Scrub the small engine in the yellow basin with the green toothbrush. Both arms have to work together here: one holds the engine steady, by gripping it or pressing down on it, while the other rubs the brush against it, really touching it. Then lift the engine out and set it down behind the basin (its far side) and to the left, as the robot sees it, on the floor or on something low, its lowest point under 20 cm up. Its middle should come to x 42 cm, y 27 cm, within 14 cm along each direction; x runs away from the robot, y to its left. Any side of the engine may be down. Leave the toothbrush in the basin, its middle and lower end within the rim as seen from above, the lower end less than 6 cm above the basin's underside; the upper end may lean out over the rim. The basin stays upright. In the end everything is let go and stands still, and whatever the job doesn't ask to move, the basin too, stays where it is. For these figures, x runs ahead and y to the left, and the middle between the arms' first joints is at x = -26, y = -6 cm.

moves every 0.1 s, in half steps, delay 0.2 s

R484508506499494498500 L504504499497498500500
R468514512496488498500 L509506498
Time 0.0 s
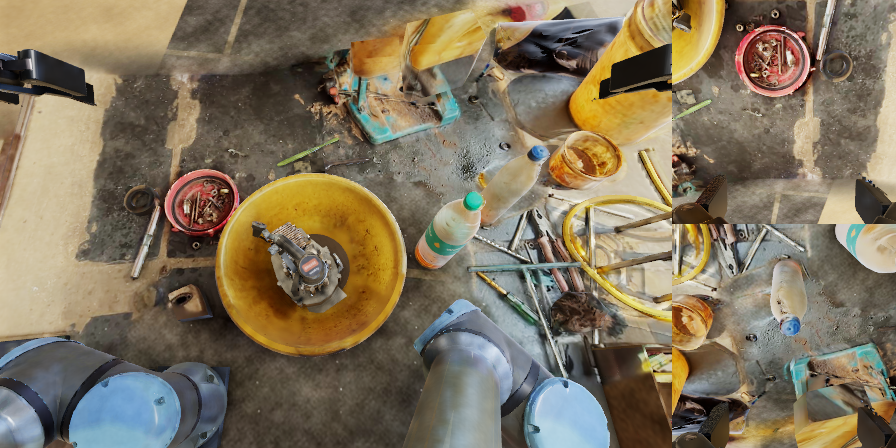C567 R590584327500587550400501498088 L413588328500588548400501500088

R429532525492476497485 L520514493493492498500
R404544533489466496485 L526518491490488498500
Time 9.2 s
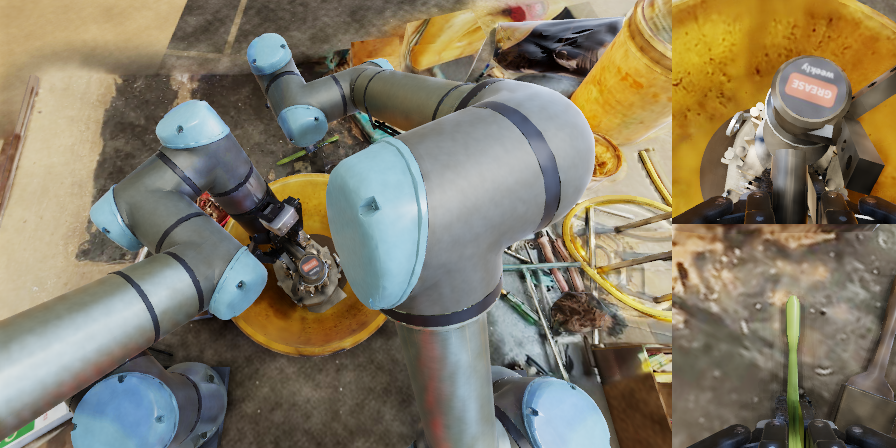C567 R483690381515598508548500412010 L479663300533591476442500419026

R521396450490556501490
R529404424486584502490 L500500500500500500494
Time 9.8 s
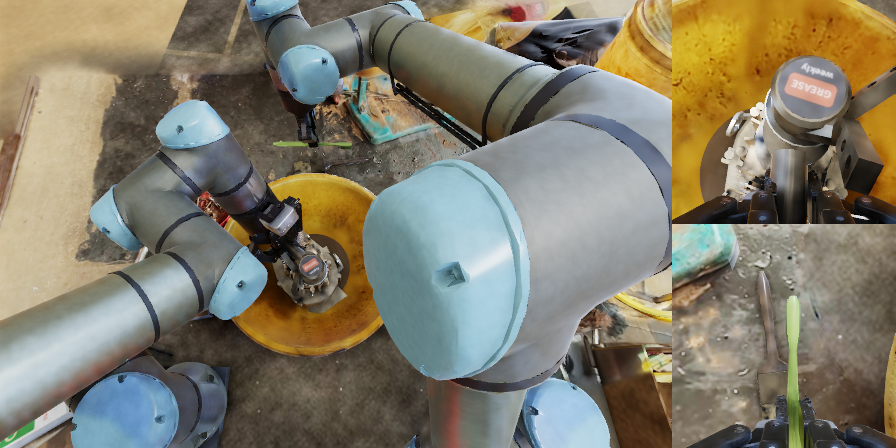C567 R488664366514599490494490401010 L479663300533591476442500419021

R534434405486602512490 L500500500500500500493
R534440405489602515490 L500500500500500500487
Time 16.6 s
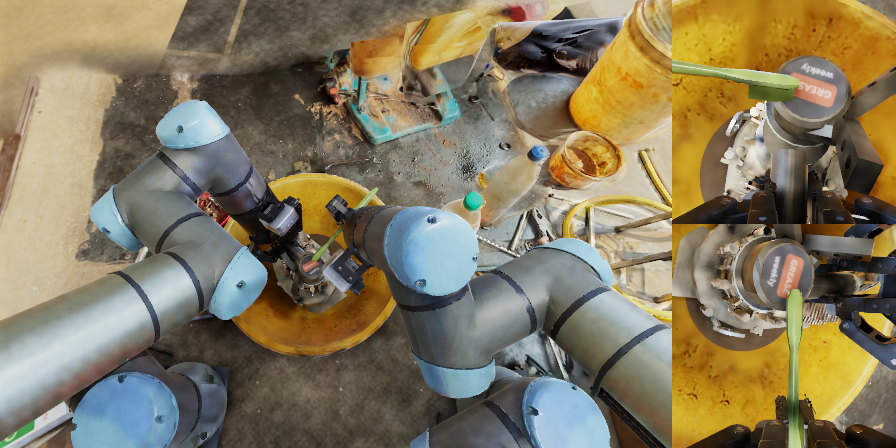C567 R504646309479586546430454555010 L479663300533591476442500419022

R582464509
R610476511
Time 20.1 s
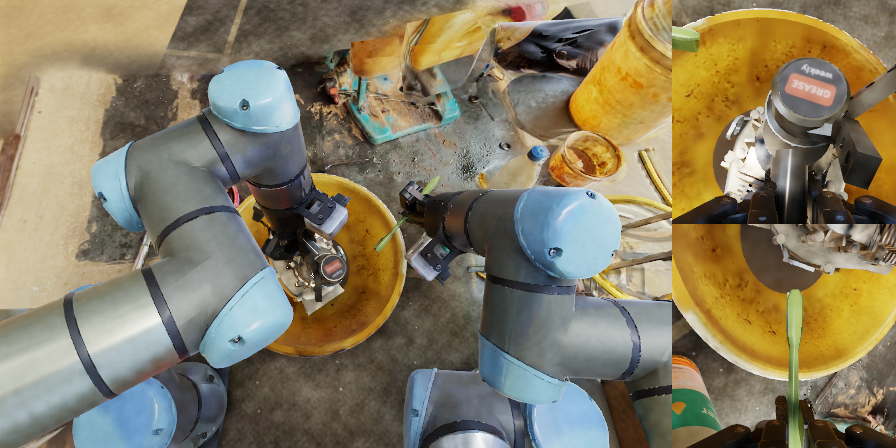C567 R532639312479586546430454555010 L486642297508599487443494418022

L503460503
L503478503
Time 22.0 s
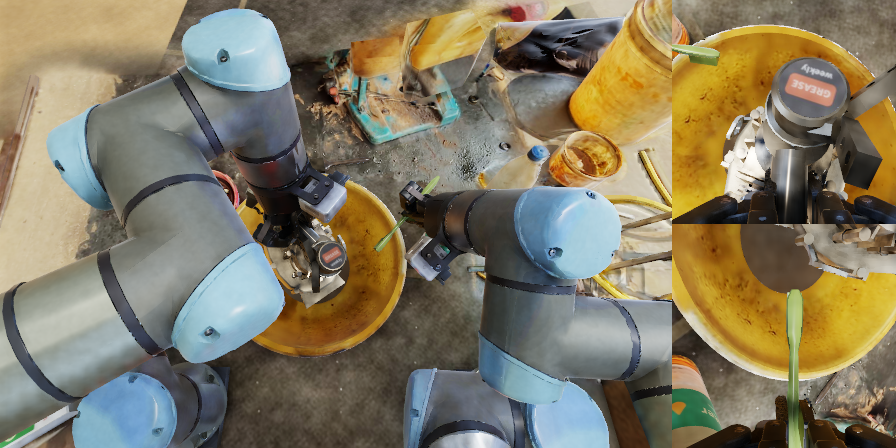C567 R532639312479586546430454555010 L486632299509599487443495418022

L471474549
L466480553
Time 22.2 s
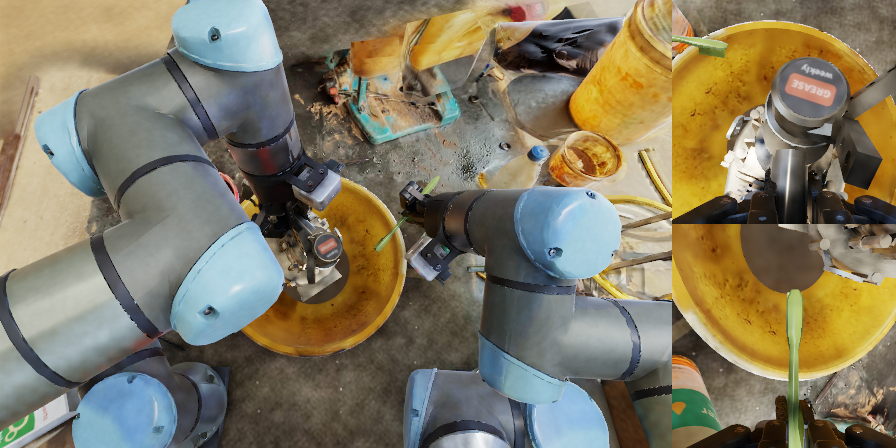C567 R532639312479586546430454555010 L484629302509599487443495418022

L460488564
L457492569
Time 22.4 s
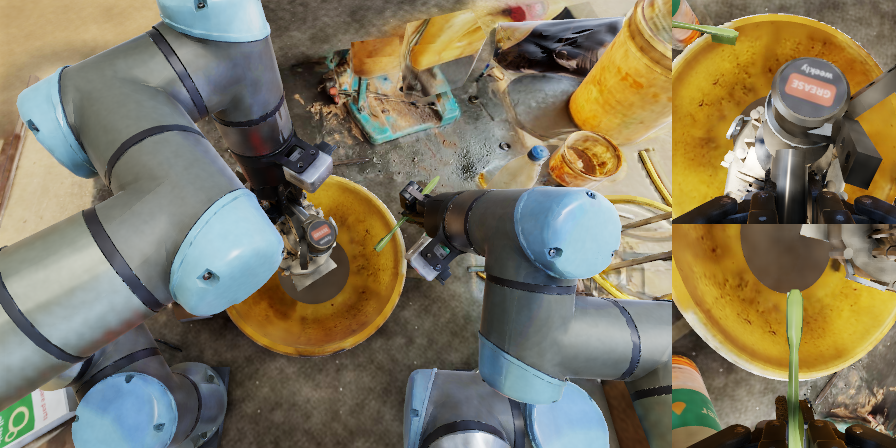C567 R532639312479586546430454555010 L481627306509599487443495418022

L450498583
L447500588
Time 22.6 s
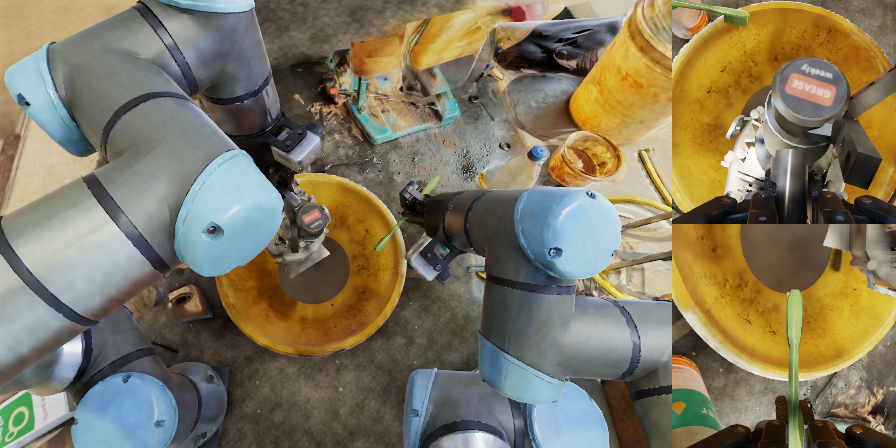C567 R532639312479586546430454555010 L478626312509599487443495418022

L441502599
L437502605
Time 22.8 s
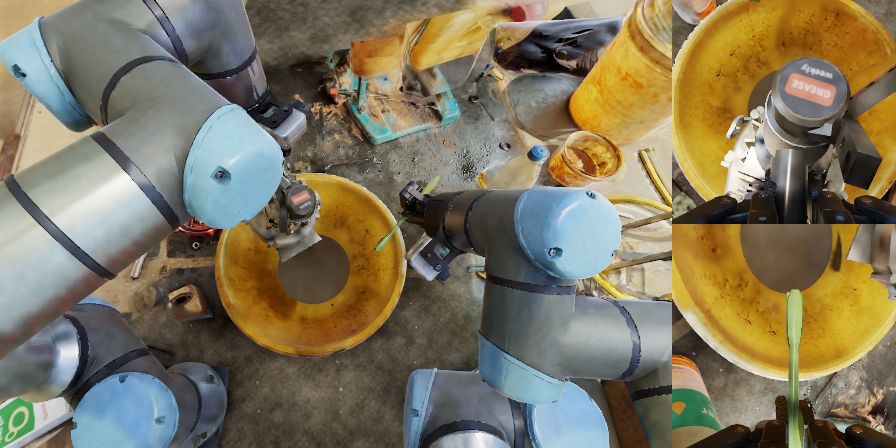C567 R532639312479586546430454555010 L473625320509599487443495418022

L428504615
L426504620
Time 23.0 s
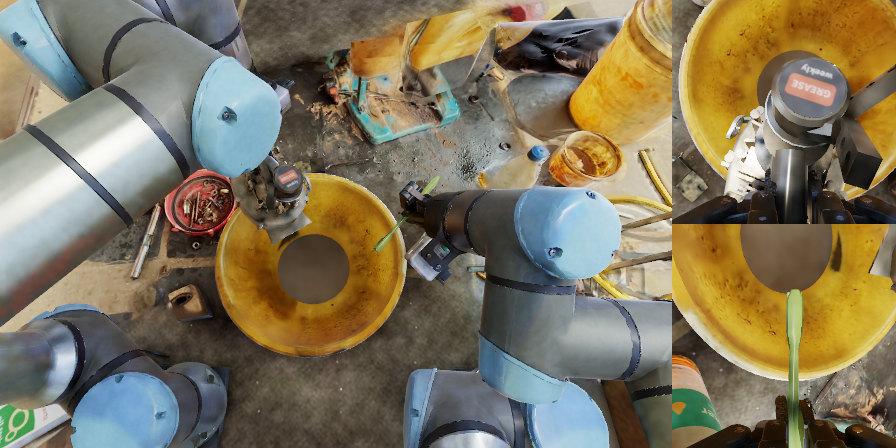C567 R532639312479586546430454555010 L470625326509599487443495418022

L423502625
L426502625
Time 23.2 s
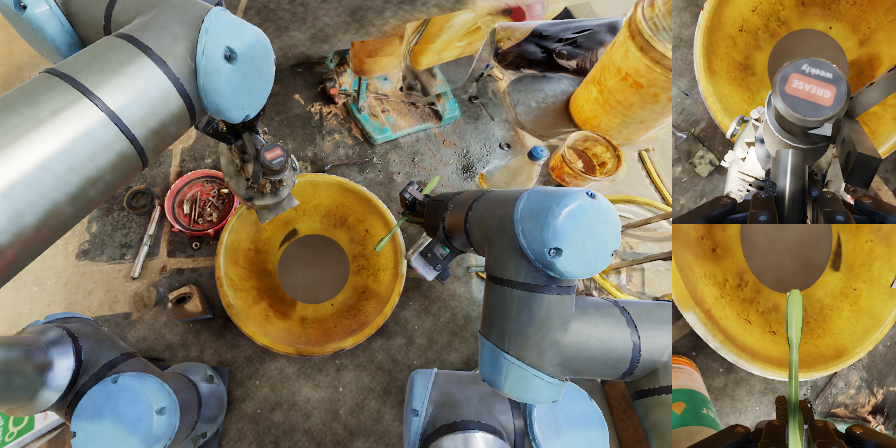C567 R532639312479586546430454555010 L462625340509599487443495418022

L428504618
L433504611
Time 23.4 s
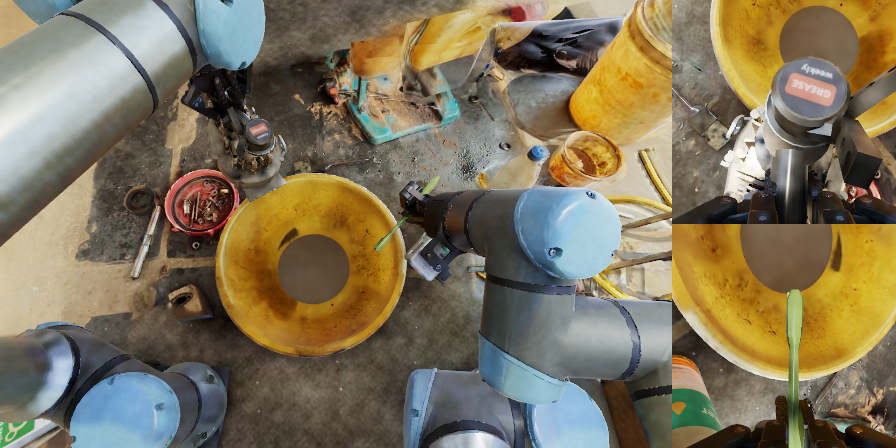C567 R532639312479586546430454555010 L455625351509599487443495418022

R487504498496502495490 L436508600
R473508494492502494490 L441510596
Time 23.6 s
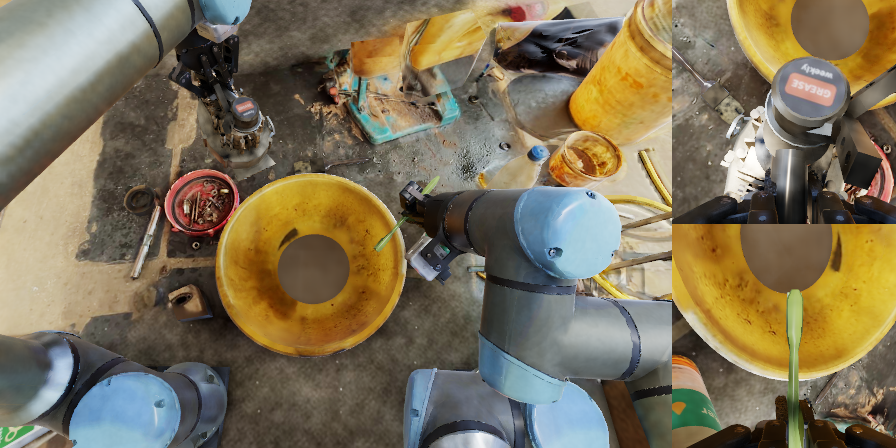C567 R532639312479586546430454555010 L448625362509599487443495418022

R439516487481502484490 L447524583
R416522483475500477490 L452530579
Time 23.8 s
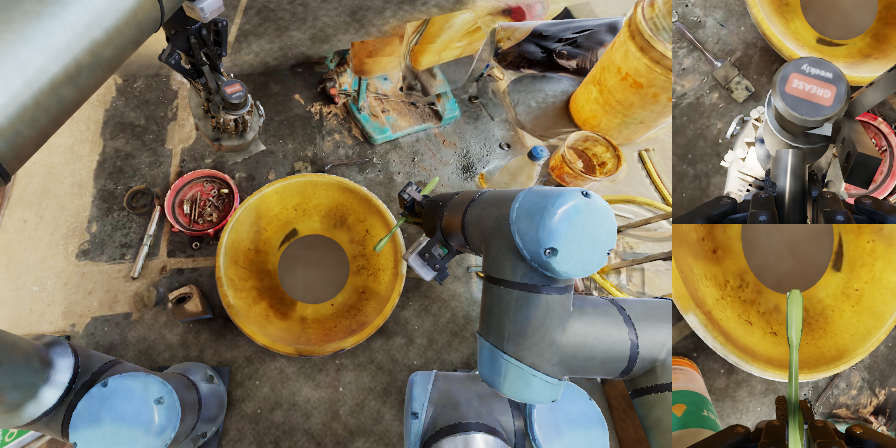C567 R530640311480587545430456556010 L443625372509599487443495418022

R386538475464500468490 L458546568
R377548471460502463490 L463552564
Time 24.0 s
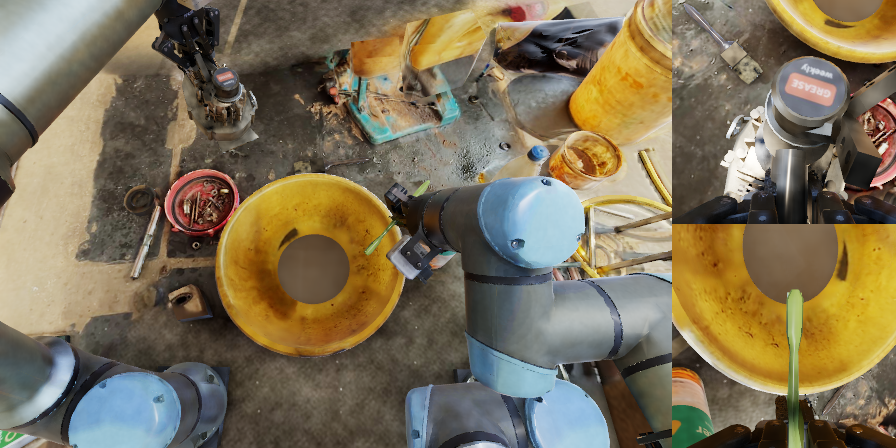C567 R525642310485591540428463559010 L438627380509599487443495418022

R379568473464502468490 L470568550
R390582477472502474490 L473574545
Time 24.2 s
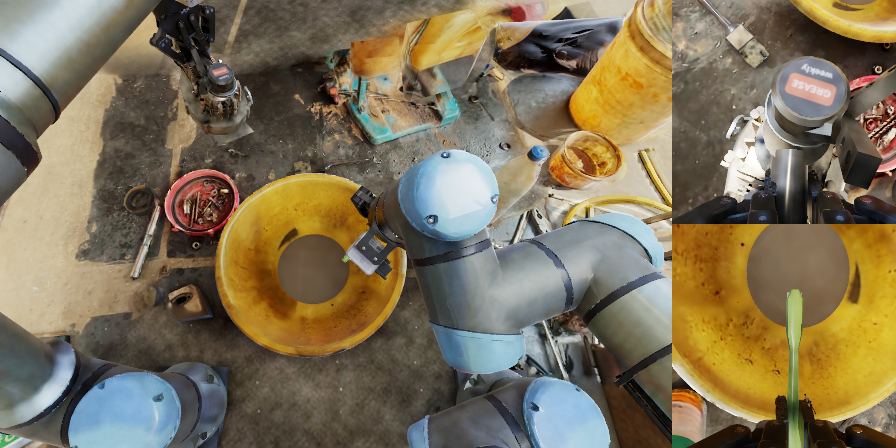C567 R514645308495596529425477562010 L434631386509599487443495418022

R411606480483500486490 L478580535
R422618483491500492490 L481582527
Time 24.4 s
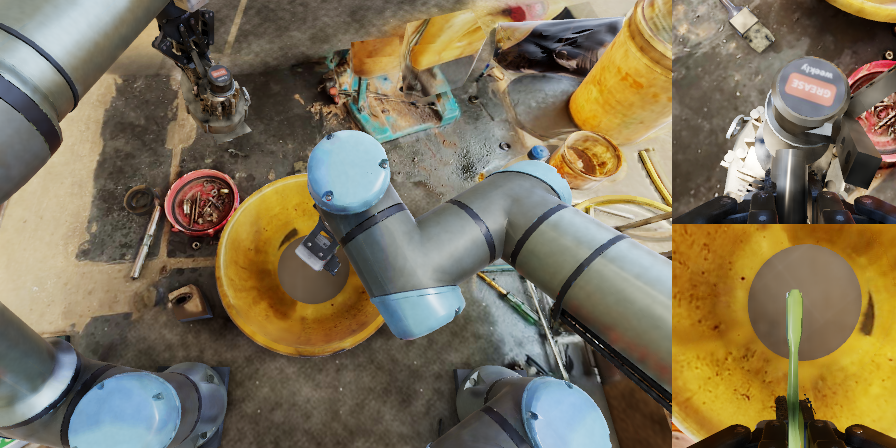C567 R503651305505598518424492564010 L431637391509599487443495418022

R443618489 L488574516
R454610490 L492568509
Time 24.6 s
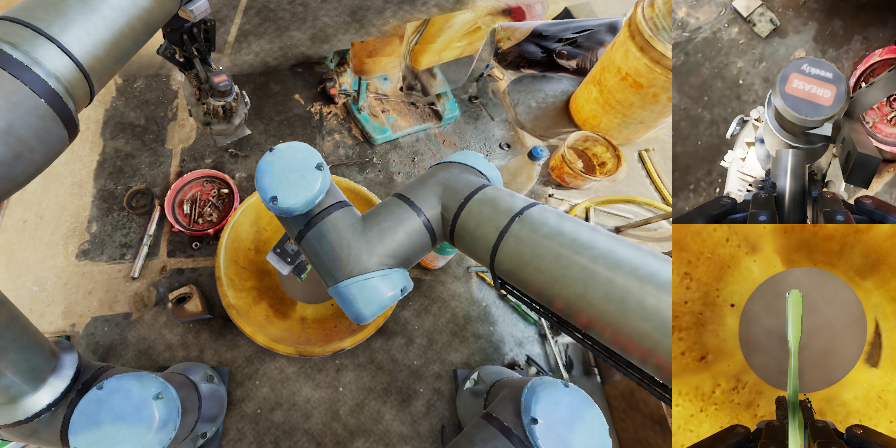C567 R495661304510599513424499565010 L429644395509599487443495418022

R472578495 L496552501
R480554496 L497544500
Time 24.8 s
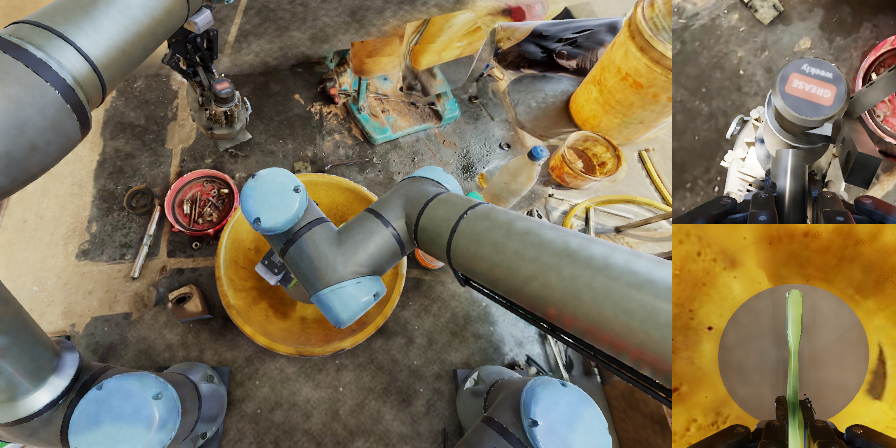C567 R490672302510599512424500565010 L428650396509599487443495418022

R492524499 L499528496
R497512497 L499522498
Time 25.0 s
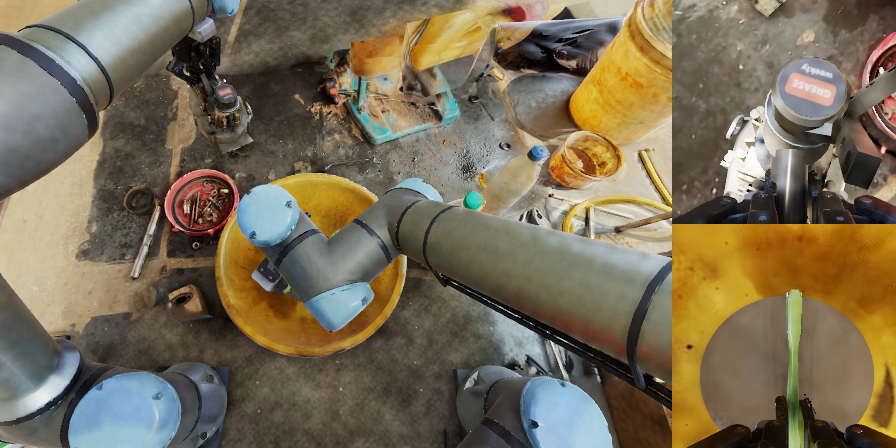C567 R487678302510599512424500565010 L428654397509599487443495418022

L499512496
L500508497
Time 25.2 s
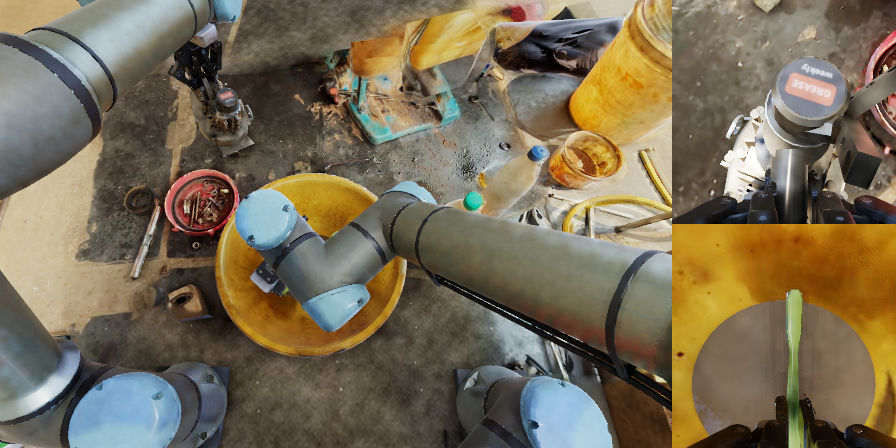C567 R486681302510599512424500565010 L428657397509599487443495418022

L499504496
hold
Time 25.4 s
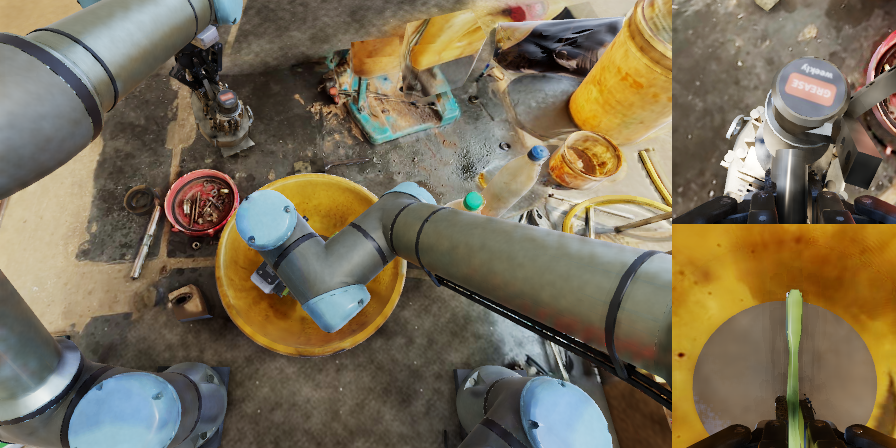C567 R486681302510599512424500565010 L428658397509599487443495418022

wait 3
L499506498
R500502500 L498512501500500497490
R500506500 L494516502498500494490
R500508500 L491516505496500490490
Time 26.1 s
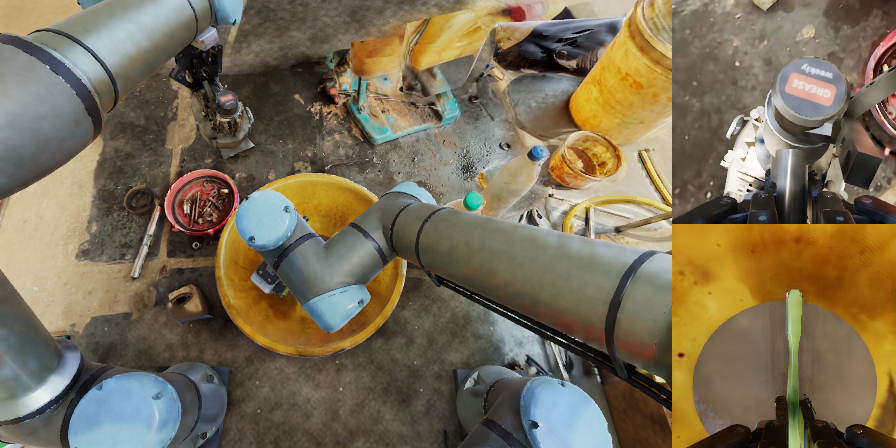C567 R486681302510599512424500565010 L428659396509599487443494418022

R500512500 L488512505495500488490
R500514500 L488510508494500487490
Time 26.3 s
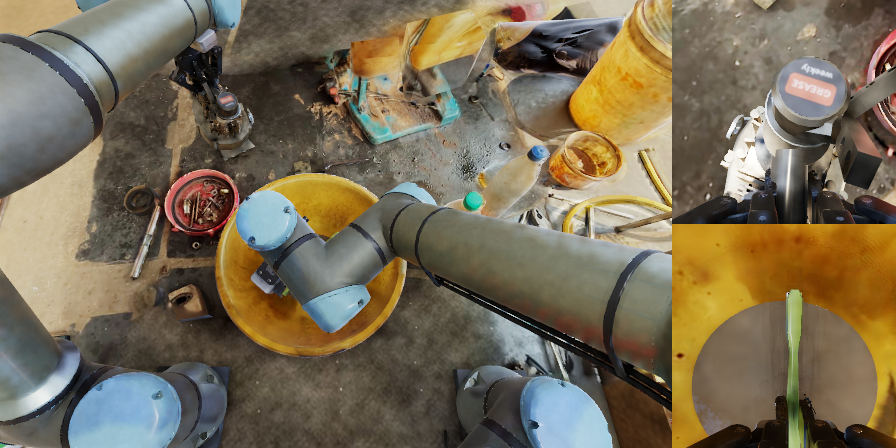C567 R486682302510599512424500565010 L427660396511598486442495418022

R500516500 L487510509494500487490
R500514500 L487512509493500485490
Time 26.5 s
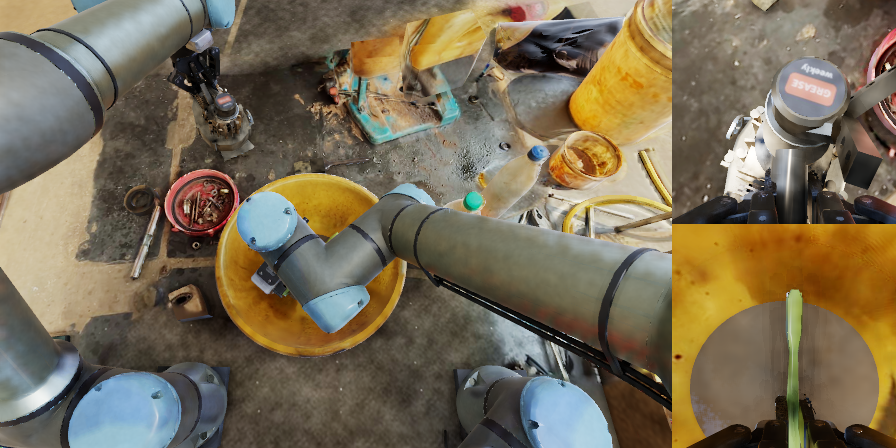C567 R486683302510599512424500565010 L426661397515598485442496418022

R500512500 L487512509495500485490
R500510500 L487514506493500485490
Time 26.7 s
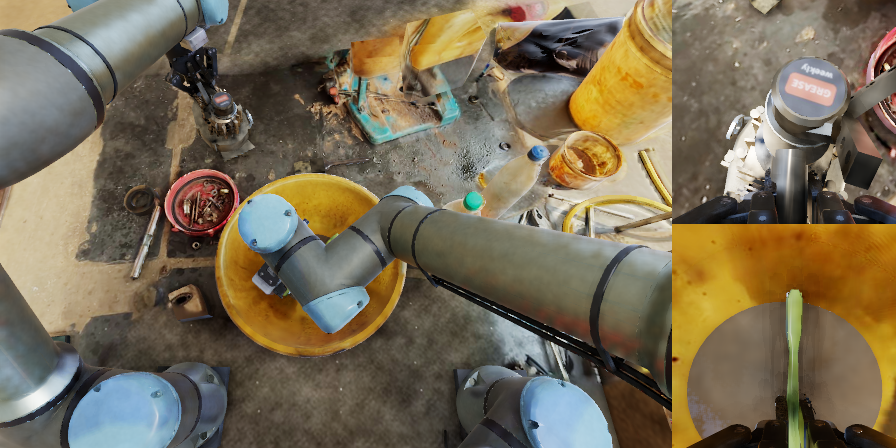C567 R486684302510599512424500565010 L425662397518597483442496419022

R500508500 L488512505495500488490
R500506500 L491512505494500490490
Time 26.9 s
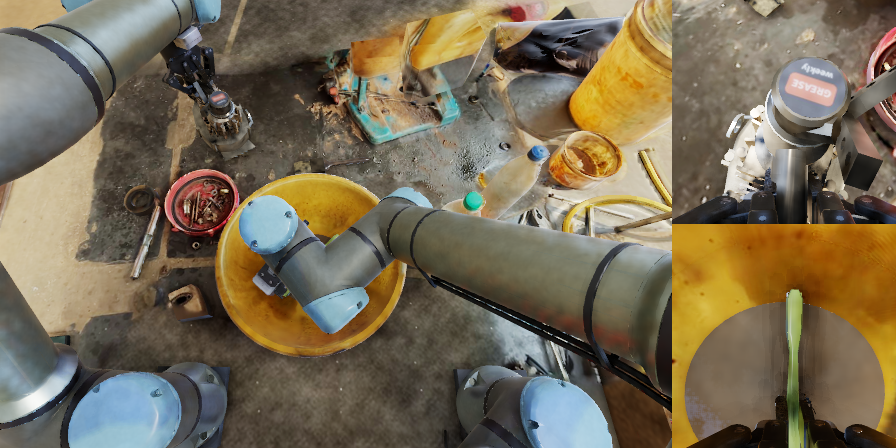C567 R486685302510599512424500565010 L424663398522596481442497419022

L497506503498500494490
L498504501
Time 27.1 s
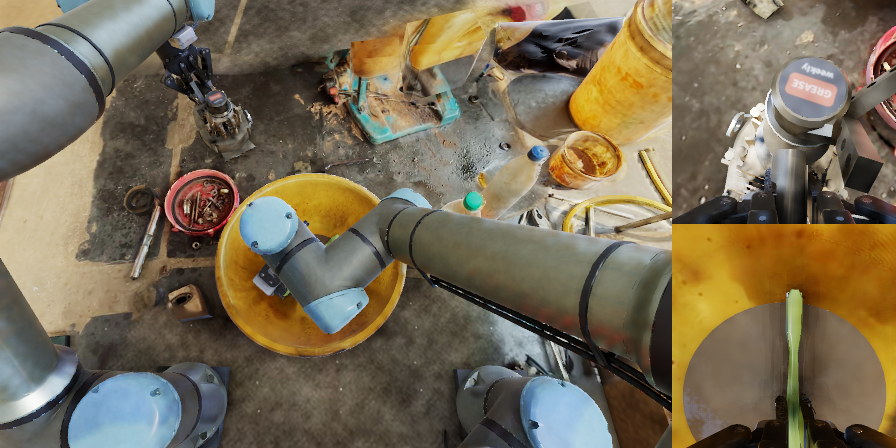C567 R486686302510599512424500565010 L422664399527594479442498419022

hold
hold
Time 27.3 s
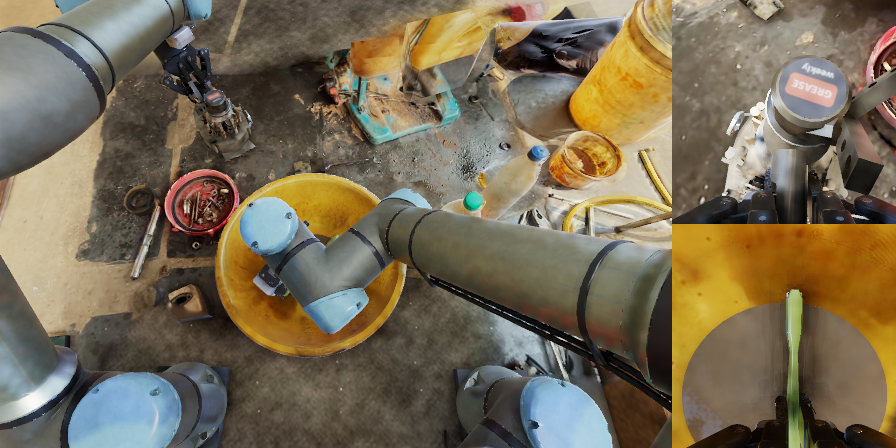C567 R486686302510599512424500565010 L422665399528593478442499419022

hold
hold
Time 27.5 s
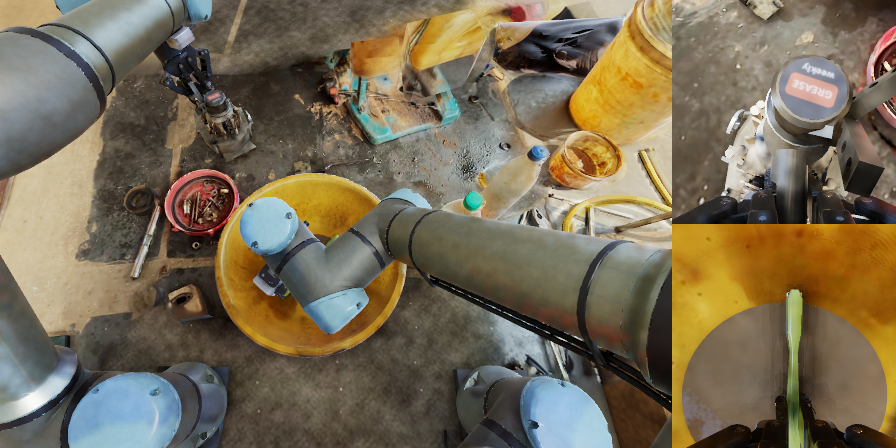C567 R486686302510599512424500565010 L422665399528593478442499419022

R500500500500500500522 L502498499500500500521
R500500500500500500522 L500498500500500500521
R500500500500500500522 L501498502500500500521
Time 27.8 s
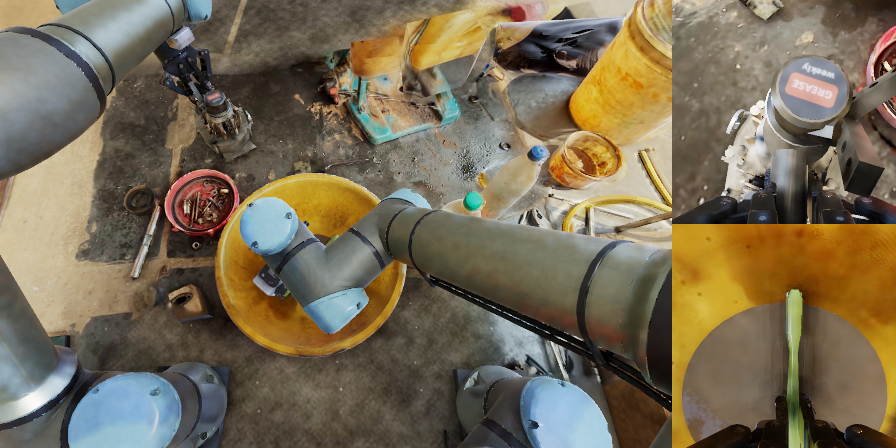C567 R486686302510599512424500565010 L422665399528593478442499419022

R500500500500500500512 L500502500500500500515
L502504499
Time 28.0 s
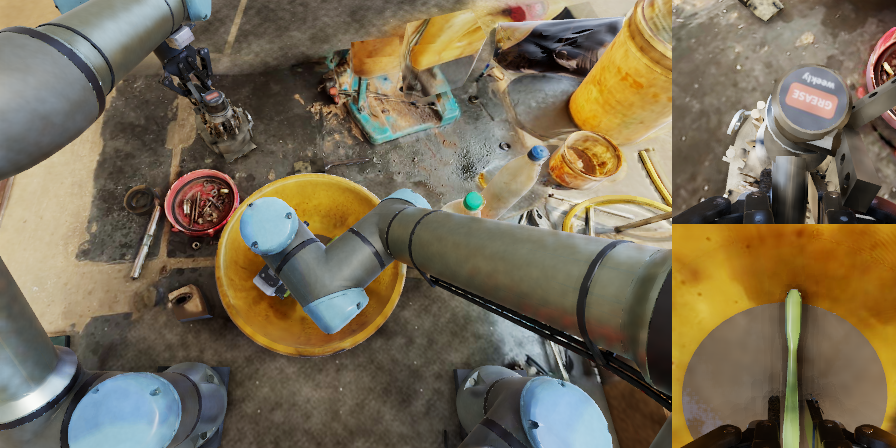C567 R486686302510599512424500565026 L422665399528593479442499419034

L500504497
hold
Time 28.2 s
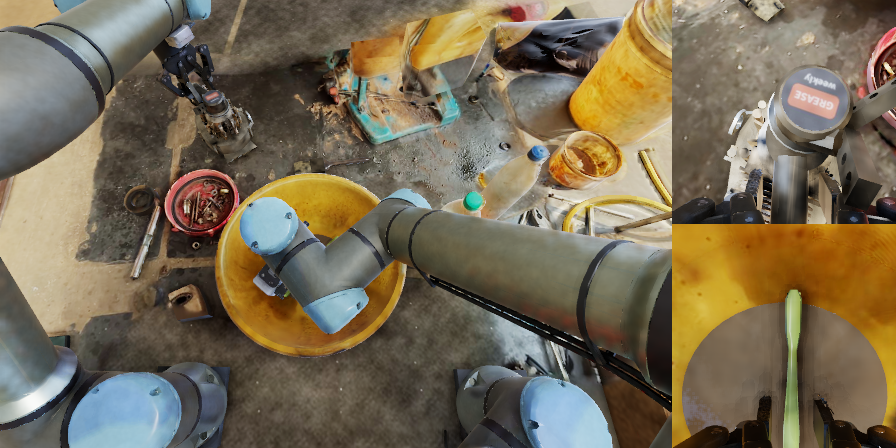C567 R486686302510599512424500565032 L422664399528593479442499419043

hold
hold
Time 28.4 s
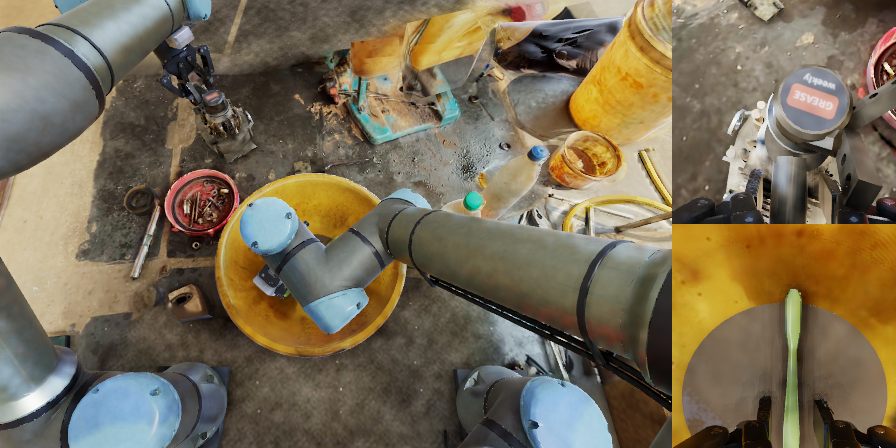C567 R486686302510599512424500565032 L422665399528593478442499419043

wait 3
R500492500 L498496501
R500484500 L495488504
R500452500 L488462510
R498426501 L481442514
R497392503 L473412521
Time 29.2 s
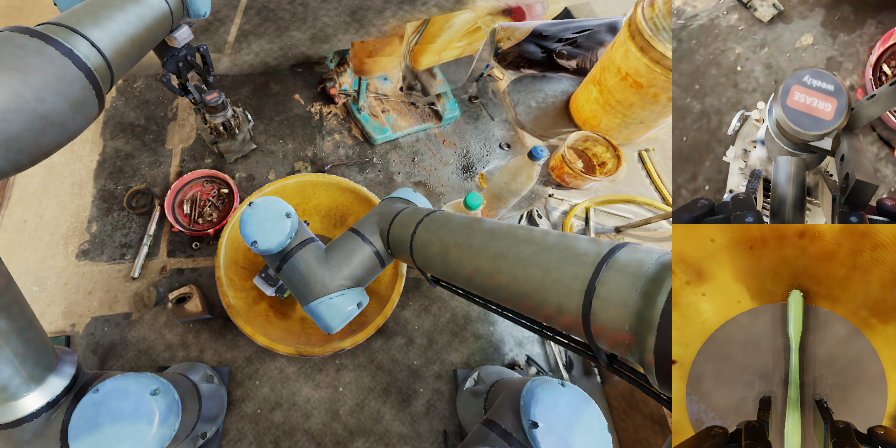C567 R487685301510599511424501565032 L422664399528593478442499419043

R498376501 L468394525
R500368503 L468380525
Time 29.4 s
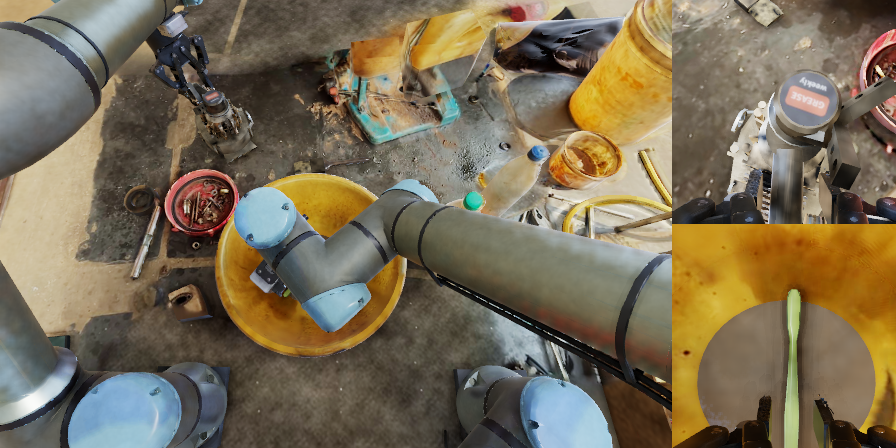C567 R487677301511599511424501565032 L420658400528593478442498419043

R500372503 L473384521
R498404501 L482412513
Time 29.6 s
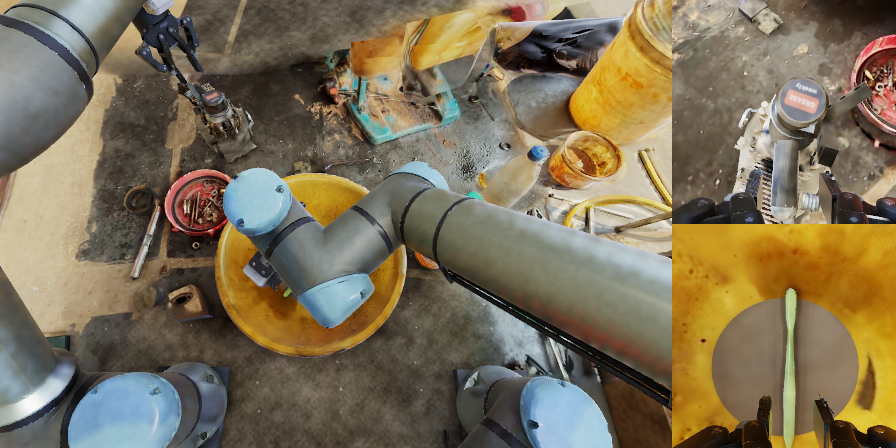C567 R487666301510599511424501565032 L417647403528593478442499419043

R498430501 L489438509
R500470500 L494474502
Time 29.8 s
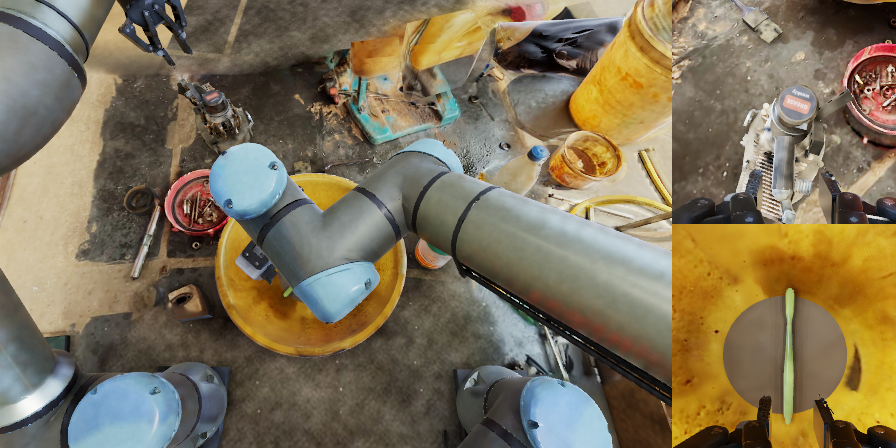C567 R486655302510599512424501565032 L415637404528593478442499419043

R500484503 L497488503
hold
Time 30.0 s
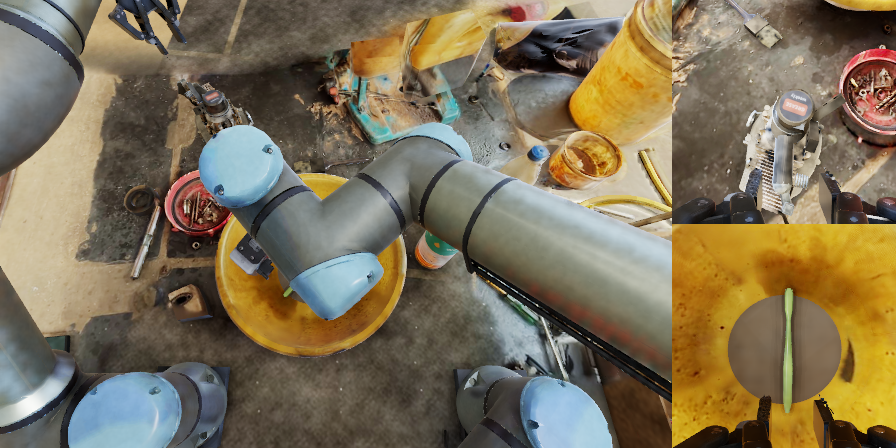C567 R486650302510599512424501565032 L414632405528593478442499419043

hold
hold
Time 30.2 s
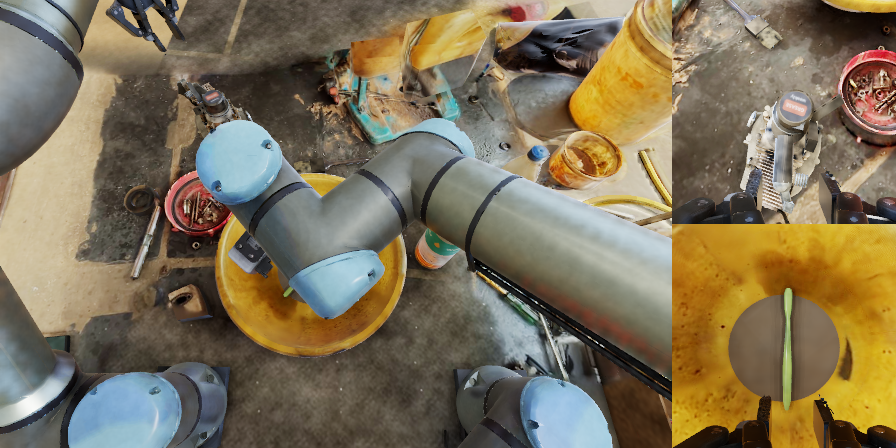C567 R486649302510599512424500565032 L414631405528593478442499419043

hold
hold
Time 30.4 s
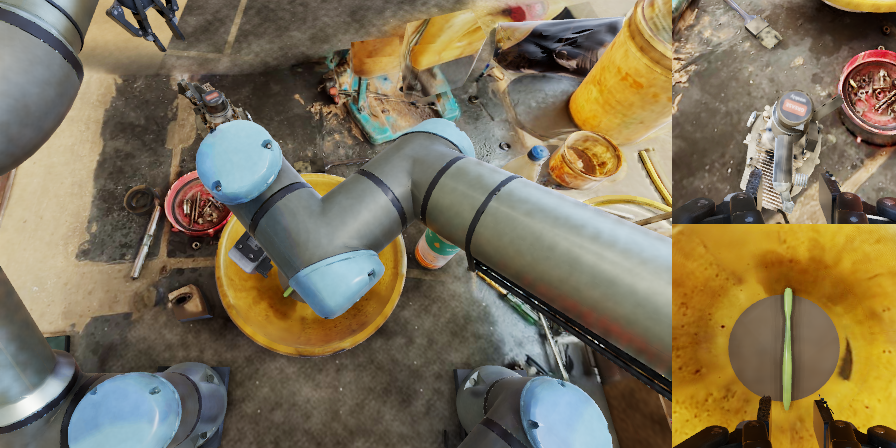C567 R486649302510599512424500565032 L414631405528593478442499419043

hold
hold
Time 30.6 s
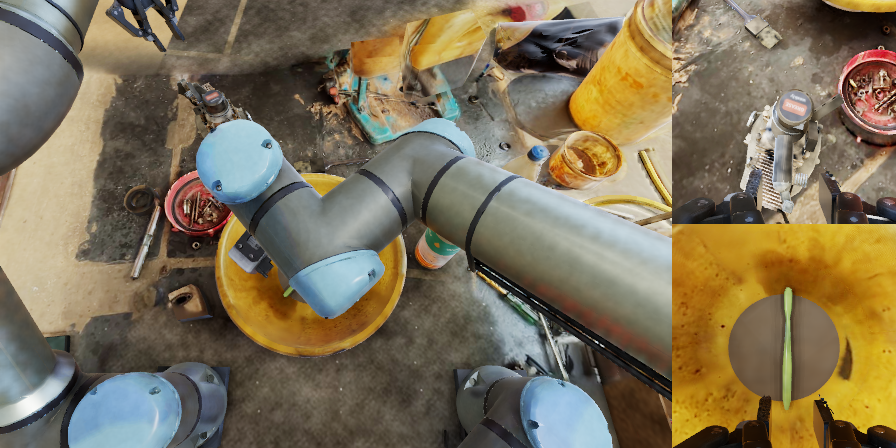C567 R486649302510599512424500565032 L414631405528593478442499419043

hold
hold
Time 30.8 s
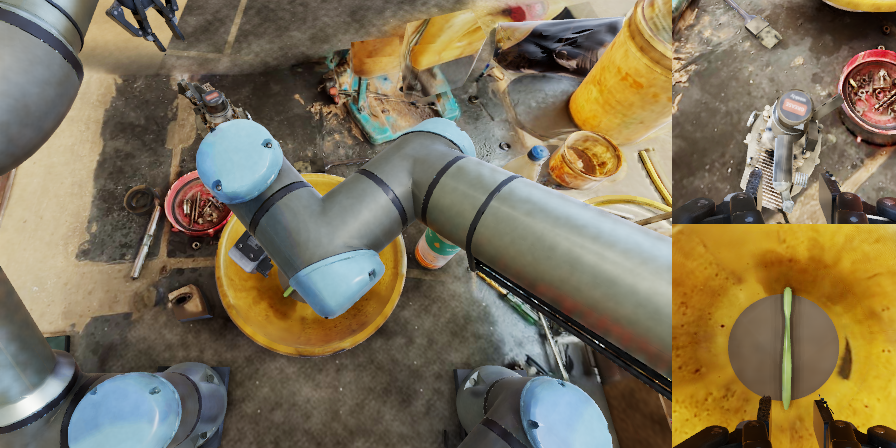C567 R486649302510599512424500565032 L414631405528593478442499419043

hold
hold
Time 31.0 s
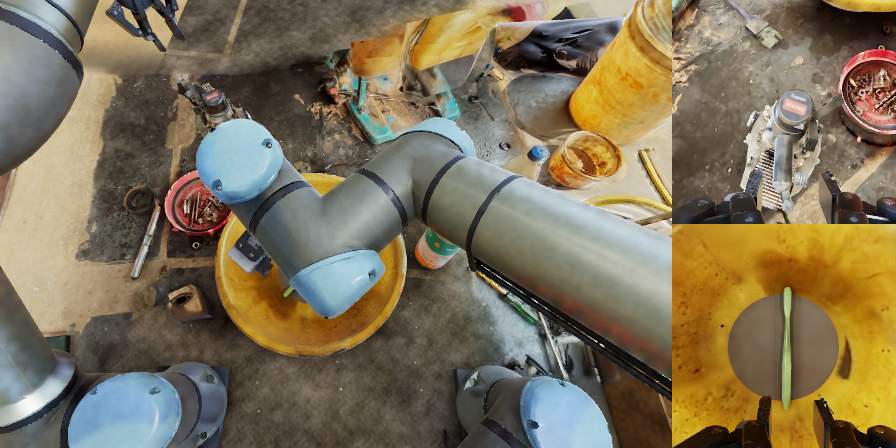C567 R486649302510599512424500565032 L414631405528593478442499419043

hold
hold
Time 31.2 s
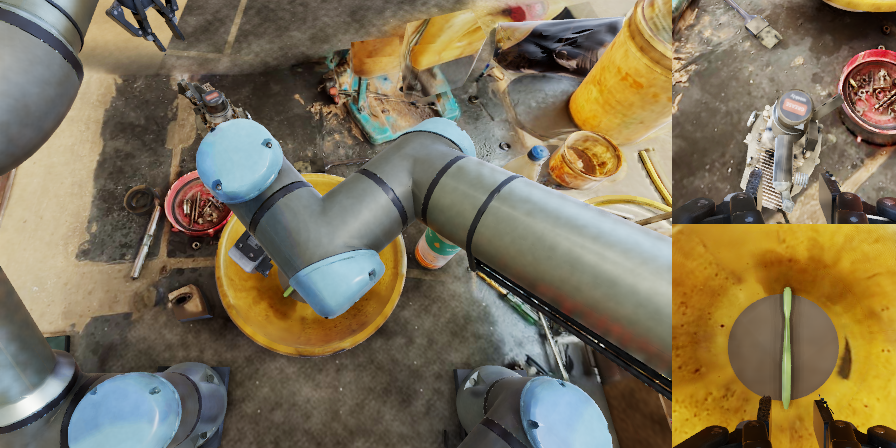C567 R486649302510599512424500565032 L414631405528593478442499419043

done
